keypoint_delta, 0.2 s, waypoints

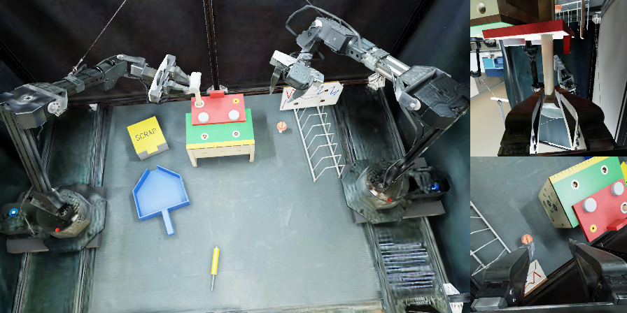R 120 767 554, -40 86 -33, -89 -27 36, 50. L -133 760 580, 95 19 -25, 26 -1 97, 15. Camera 983, -1 91 42, 100 2 0

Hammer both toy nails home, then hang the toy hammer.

R500500500496499502504501498 L494510500497497488506496516
